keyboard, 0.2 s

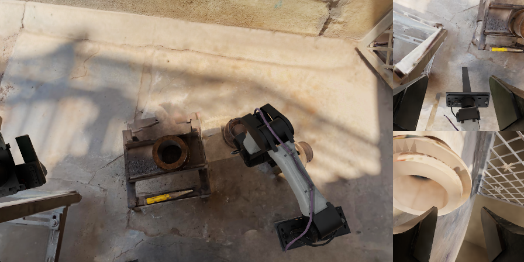R 368 1191 249, 87 37 34, 34 -93 15, 60. L -371 656 96, -11 88 46, 97 0 24, 86. Camera 1328, 0 96 28, 100 0 0

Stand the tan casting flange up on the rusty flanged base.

R> d12 f6 w5
